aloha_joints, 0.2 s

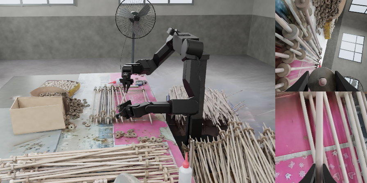R joints -36 27 47 -92 -50 36 68, 409 -41 120, 11 54 -83, 98 -18 1, 9. L joints 10 -29 3 83 111 19 -58, 469 282 128, 61 -76 -22, 25 -8 97, 34. Camera 508 1850 811, -9 -93 -34, -100 10 0
[0.175, -0.498, 0.053, 1.445, 1.936, 0.325, -1.013, 0.34, -0.634, 0.472, 0.818, -1.604, -0.879, 0.634, 1.180, 0.09]

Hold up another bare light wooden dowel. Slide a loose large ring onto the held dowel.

[0.168, -0.490, 0.047, 1.462, 1.929, 0.332, -1.000, 0.00, -0.634, 0.472, 0.818, -1.604, -0.879, 0.633, 1.181, 0.00]
